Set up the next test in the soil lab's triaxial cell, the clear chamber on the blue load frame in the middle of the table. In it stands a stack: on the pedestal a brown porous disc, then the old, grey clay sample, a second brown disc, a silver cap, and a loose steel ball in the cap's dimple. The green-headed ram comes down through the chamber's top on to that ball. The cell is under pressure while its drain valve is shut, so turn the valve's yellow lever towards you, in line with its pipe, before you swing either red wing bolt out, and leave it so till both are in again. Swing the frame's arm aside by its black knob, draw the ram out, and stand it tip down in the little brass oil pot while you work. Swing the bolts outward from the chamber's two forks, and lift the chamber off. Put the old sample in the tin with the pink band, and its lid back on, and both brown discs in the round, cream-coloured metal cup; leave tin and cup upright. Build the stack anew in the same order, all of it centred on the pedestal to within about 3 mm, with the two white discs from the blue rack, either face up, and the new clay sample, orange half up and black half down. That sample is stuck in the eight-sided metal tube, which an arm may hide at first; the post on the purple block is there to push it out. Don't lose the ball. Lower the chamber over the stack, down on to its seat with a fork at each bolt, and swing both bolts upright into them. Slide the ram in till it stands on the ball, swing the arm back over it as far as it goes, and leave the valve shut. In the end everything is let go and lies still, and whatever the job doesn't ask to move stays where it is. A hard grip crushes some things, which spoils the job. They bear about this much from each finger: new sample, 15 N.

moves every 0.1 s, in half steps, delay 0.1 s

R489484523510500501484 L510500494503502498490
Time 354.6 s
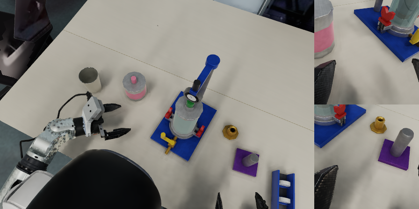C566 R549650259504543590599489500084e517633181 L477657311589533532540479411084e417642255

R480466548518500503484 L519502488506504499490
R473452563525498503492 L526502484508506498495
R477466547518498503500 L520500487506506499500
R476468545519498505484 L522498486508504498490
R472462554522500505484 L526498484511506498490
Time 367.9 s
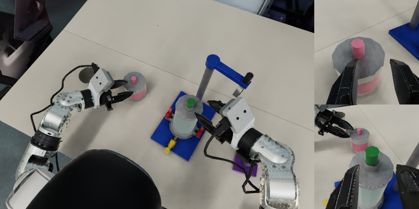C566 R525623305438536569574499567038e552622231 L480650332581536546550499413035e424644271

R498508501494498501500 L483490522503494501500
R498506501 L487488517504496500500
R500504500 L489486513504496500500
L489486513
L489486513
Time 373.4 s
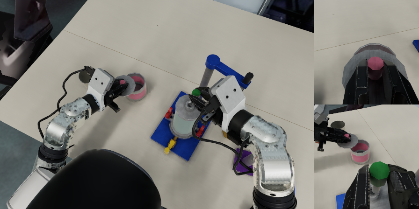C566 R521616310440538571577501564019e550618240 L477645333560537571576501435015e430648267

R561490462501542502500 L463490466502492499500
R562492464503544501500 L467498469502492499500
R563494466503544501500 L470504474502492499500
R557510474503544501500 L474514481502492499500
R552522482501544502500e487532482 L477520486503492501500
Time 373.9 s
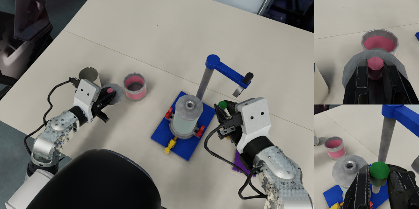C566 R535615303467537587594502535019e550624234 L469645326555537575581500441015e427649257

R547542492500544500500e481540481 L479532492503492501500
R538552500500542500500 L482544494501492502500e490492457
R533556508502542499500 L483550496500492500500e492492460
R535558511502544499500 L488550496502492499500
R538562512501546497500e468540478 L485550498502490499500
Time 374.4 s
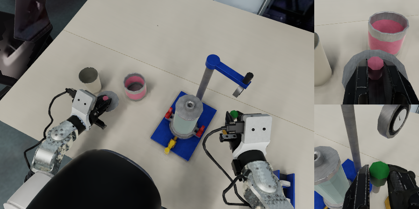C566 R544625302496537593600504503019e544634231 L465653325550536578584500446015e426648248

R533562512501544497500e468536478 L486550497501492502500
R531560512501544497500 L488546496501494502500
R531564512502544499500 L490542495
R528560511501540497500 L494534494
R527552509501536497500 L497526495
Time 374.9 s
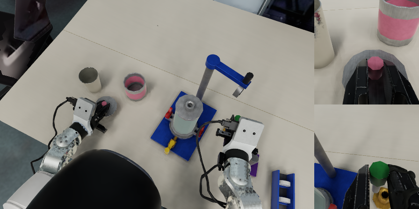C566 R553639304528536589595504469019e536642227 L462663325545535582587500451015e428648244

R520542509501528497500 L500520496
R508528505499516498500 L500512496
R507522503499512498500 L501510494
R502520503499512498500 L501508494
R502522503499512498500 L501510494
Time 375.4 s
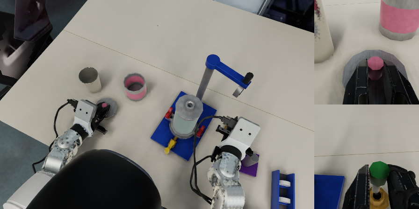C566 R557647305544536582588504452019e530645228 L461666325545535582587501451015e428648243

R502520503499510498500 L501510494
R502518503499510498500 L501510494
R499518503500508500500 L501508494
R498518504500508500500 L501508494
R498514504500506500500 L502506496
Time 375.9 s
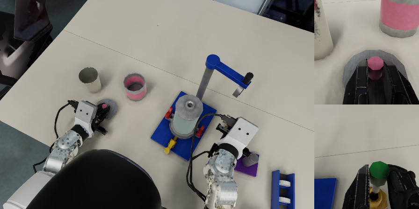C566 R560651306551536578583503444019e528646229 L461667325545535582587501451015e428648243

R495508503 L502506496
R492502502 L501504494
R489500505 L501504494
R489500505 L501502494
R489500505 L501504494
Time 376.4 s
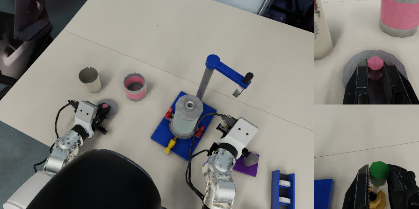C566 R560652306554536576581504441019e527647229 L461667325545535582587501451015e429648243

R492498502 L500502496
R494498501
hold
hold
hold
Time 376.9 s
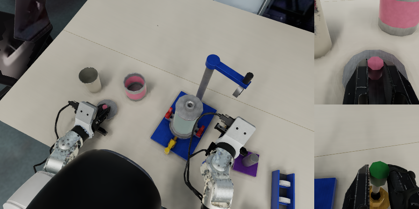C566 R559652306553536577582503442019e527647229 L461668325545535582587501451015e428648243

hold
hold
hold
R500514500 L500500500500498500522
R500524500 L500500500500498500522
R501530502 L500502500500498500514
